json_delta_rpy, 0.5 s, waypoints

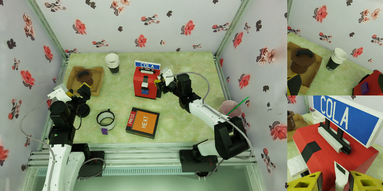R 376 -98 221, 72 62 -31, 67 -74 8, 30. L 271 297 305, 99 -4 -12, 3 -85 52, 93. Camera -158 -15 985, 49 0 -87, -1 -100 -1

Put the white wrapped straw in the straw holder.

{"right": {"position": {"x": 3.3, "y": -1.8, "z": 3.9}, "rotation": {"roll": 0.0, "pitch": -1.1, "yaw": -1.5}}, "left": {"position": {"x": 0.0, "y": 0.0, "z": 0.3}}}
